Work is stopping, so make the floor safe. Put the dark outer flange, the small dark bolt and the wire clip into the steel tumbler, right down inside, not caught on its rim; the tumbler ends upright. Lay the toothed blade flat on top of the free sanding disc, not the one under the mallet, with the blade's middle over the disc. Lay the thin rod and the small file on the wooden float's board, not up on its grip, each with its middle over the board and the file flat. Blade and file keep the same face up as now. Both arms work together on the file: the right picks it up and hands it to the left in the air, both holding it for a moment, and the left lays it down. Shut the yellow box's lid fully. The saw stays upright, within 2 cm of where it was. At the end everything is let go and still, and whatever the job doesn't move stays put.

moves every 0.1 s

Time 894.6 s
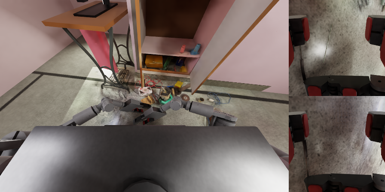C557 R485708307436575484426434490106e610609287 L501707343567573517573432505106e382621273 E500558

B519501500
B519501500
B519501500
B519501500
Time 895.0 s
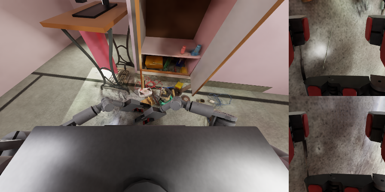C556 R486709309436575484425434490106e611609288 L502708345567573516573432504106e382622276 E500558

B519501500
B519501500
B520501500
B520501500
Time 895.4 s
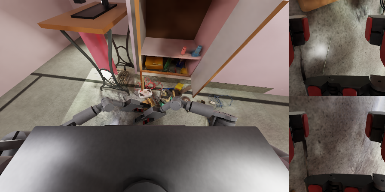C558 R488714303436575484425434490106e614614282 L505712339567573516573432504106e385626270 E500558

B520501500
B519501500
B519501500
B519501500
